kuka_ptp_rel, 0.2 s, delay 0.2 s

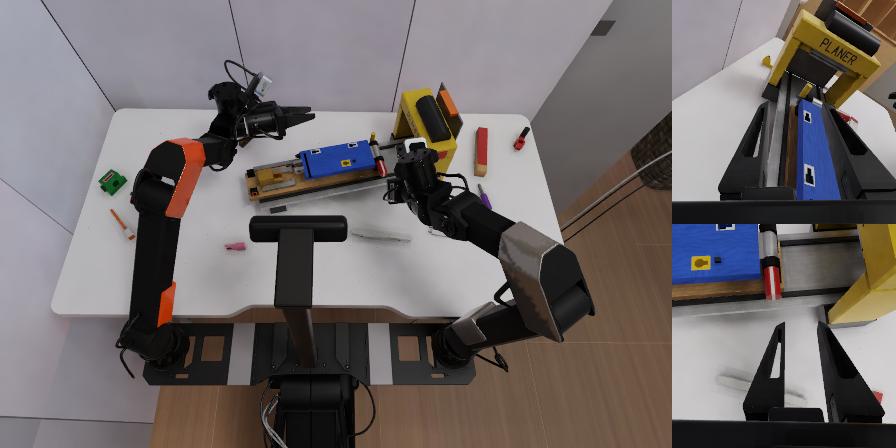R joints 33 81 -54 13 -22 15, 312 -204 167, 77 8 -63, 13 -99 4, 24. L joints -21 130 -87 -40 -53 -22, 483 8 176, 28 -96 -8, -84 -28 46, 39. Camera -178 -37 896, 46 -2 -89, -1 -100 2

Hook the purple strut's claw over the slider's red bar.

R: PTP_REL {A1 -2.06, A2 -4.80, A3 1.01, A4 4.36, A5 0.85, A6 0.02}
R: GRIP(23.7)
L: PTP_REL {A1 -1.22, A2 -1.74, A3 -0.55, A4 4.37, A5 2.47, A6 -4.00}
L: GRIP(38.1)
